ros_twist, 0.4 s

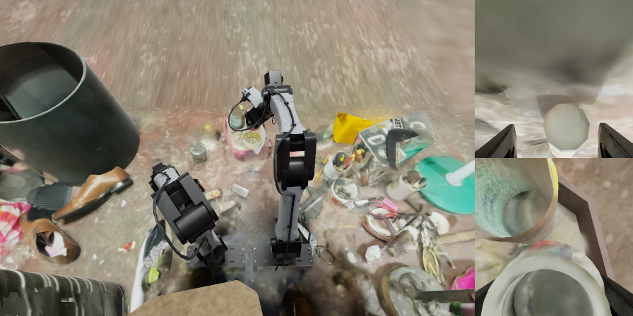R 494 -31 149, 34 36 -87, 71 -70 -1, 66. L 206 165 31, 16 -47 -87, 93 36 -2, 56. Camera -123 26 923, 49 1 -87, -1 -100 -2

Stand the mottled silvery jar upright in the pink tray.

right_twist: {linear: {x: -0.002, y: 0.003, z: -0.028}, angular: {x: 0.00, y: 0.00, z: 0.00}}
right_gripper: {position: 0.050}
left_twist: {linear: {x: -0.001, y: -0.005, z: -0.017}, angular: {x: 0.01, y: -0.01, z: 0.00}}
left_gripper: {position: 0.056}
